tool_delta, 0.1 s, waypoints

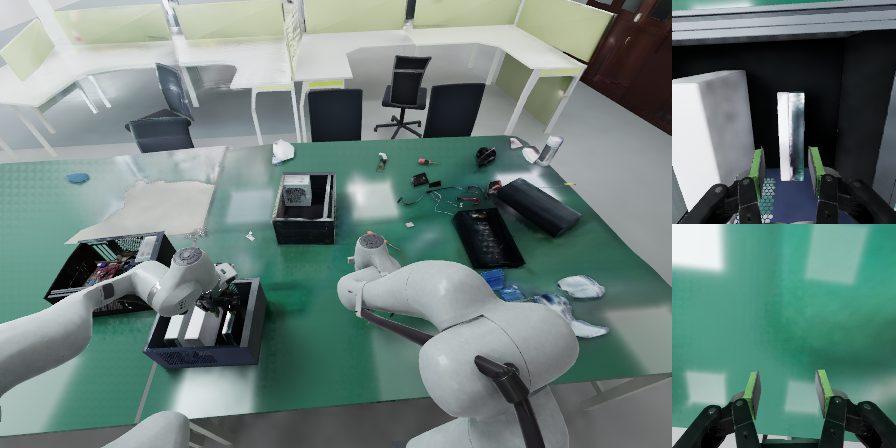R 85 960 518, 0 100 0, 97 0 23, 60. L -405 945 479, -2 100 5, 100 2 3, 48. Camera 1095, -2 73 69, 100 2 0

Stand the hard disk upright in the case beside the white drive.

R499500500501500500499 L498501426499498502500
